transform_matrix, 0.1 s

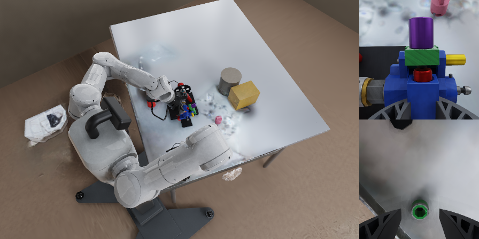R 251 -179 47, 0 0 -100, 81 59 0, 39. L 409 91 139, 42 -17 -89, -39 -92 -1, 25. Camera -6 -449 1199, 30 41 -86, 81 -59 0
right matrix: -0.593 0.805 0.001 0.251 0.805 0.593 0.004 -0.179 0.003 0.003 -1.000 0.047; gripper: 0.039
left matrix: 0.821 -0.388 0.419 0.409 -0.349 -0.921 -0.170 0.091 0.452 -0.006 -0.892 0.139; gripper: 0.025

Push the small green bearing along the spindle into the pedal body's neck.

right matrix: -0.594 0.804 0.002 0.251 0.804 0.594 -0.001 -0.179 -0.002 0.001 -1.000 0.041; gripper: 0.040
left matrix: 0.821 -0.389 0.418 0.409 -0.349 -0.921 -0.171 0.090 0.452 -0.005 -0.892 0.139; gripper: 0.000
